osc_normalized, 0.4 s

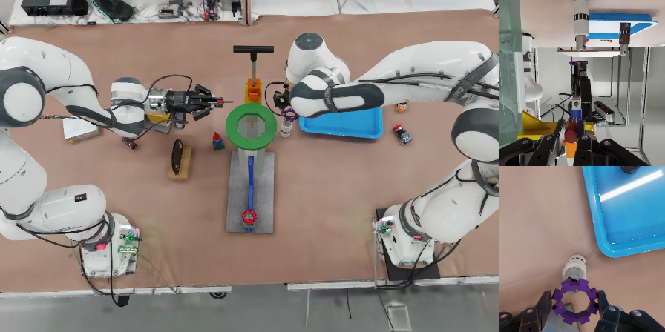R 377 -138 166, -2 3 -100, -31 -95 -2, 52. L 391 112 238, -5 -100 0, 100 -5 0, 14. Camera -194 11 1120, 37 1 -93, -3 -100 -2

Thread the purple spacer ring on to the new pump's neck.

[0.004, 0.013, -0.057, -0.007, -0.017, -0.047, 0.71, 0.000, 0.000, 0.000, 0.000, 0.000, 0.000, 0.99]
